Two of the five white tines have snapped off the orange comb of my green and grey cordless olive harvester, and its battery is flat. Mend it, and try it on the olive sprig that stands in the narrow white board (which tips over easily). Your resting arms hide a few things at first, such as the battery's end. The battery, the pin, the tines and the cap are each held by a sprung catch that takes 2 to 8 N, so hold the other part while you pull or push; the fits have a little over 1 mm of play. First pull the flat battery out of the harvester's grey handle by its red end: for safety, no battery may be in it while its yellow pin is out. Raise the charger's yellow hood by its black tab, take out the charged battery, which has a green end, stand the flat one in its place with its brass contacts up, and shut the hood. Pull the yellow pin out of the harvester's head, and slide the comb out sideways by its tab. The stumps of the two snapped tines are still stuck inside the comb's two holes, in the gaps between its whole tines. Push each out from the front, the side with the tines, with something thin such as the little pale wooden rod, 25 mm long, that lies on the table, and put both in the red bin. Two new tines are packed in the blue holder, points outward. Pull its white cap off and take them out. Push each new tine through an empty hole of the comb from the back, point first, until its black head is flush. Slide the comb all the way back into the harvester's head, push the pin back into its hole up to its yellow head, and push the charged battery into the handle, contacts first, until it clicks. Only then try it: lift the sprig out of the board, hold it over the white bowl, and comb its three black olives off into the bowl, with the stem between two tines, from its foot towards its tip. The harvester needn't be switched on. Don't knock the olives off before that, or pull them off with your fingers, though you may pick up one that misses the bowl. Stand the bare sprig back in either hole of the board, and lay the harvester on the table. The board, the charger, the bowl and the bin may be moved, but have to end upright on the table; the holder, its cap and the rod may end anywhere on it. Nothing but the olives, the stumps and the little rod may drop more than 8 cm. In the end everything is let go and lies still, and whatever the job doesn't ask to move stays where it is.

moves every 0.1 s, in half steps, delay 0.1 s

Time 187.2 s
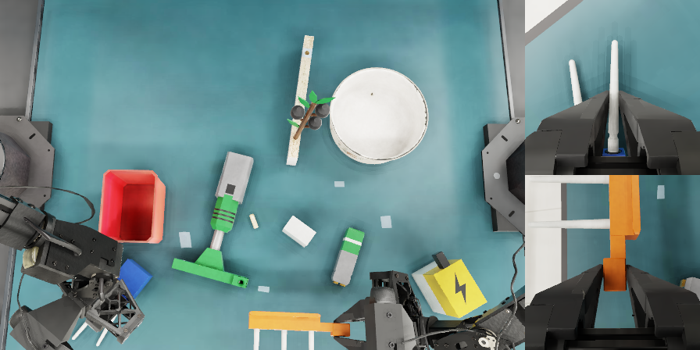C578 R520676230429569486500520598018 L425697231465586463423497564005

R444466537476478503490 L488498489
R443470534478478500490
R438472528481476497490 L500484500
R433468520481478497490 L500468500
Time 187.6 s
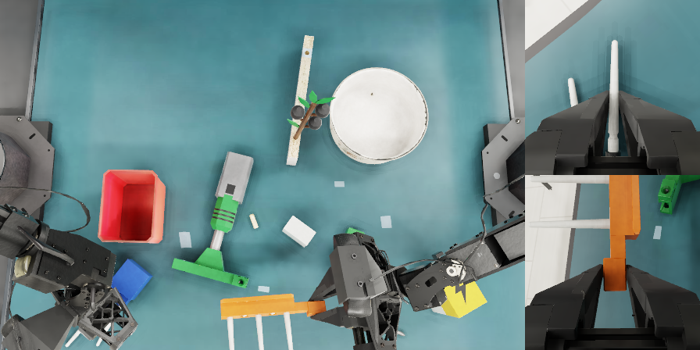C578 R508670238431564466488536592018 L424697230465586463423496564005

R450480510491482496490 L500472500
R450486510496480495490 L502466497
R442486514494476491490 L503472495492492490496
R428484528491476484490 L503474495486486481496
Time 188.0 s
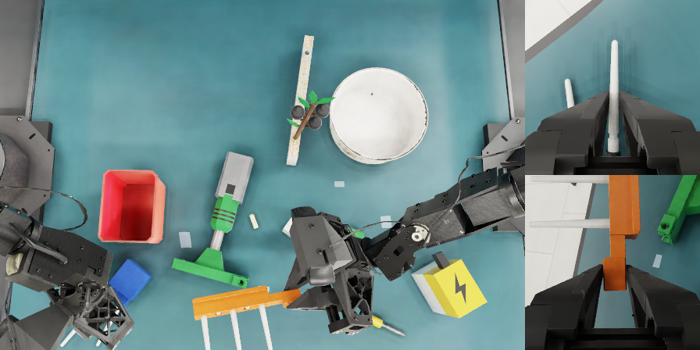C578 R501667240437564456478540589018 L423693230466586462422497563005

R427484537491478484490 L501480496485482480496
R429488544492482483490 L498486499486482478496
R435488546492486480490 L497488498486482478496
R436492551493488478490 L497488498487484477496
